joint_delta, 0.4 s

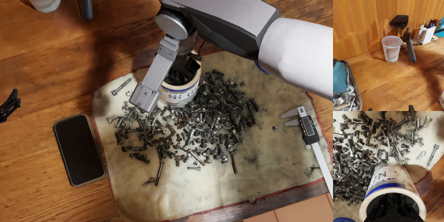R joints 100 6 -128 -63 28 -5 64, 486 -29 83, 0 0 -100, 64 77 0, 15. L joints 8 19 -21 -116 1 54 -42, 466 331 127, 79 -21 -58, -25 -97 1, 70. Camera 115 37 1056, 29 -3 -96, -12 -99 0

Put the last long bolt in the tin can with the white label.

R518506508490507501516499
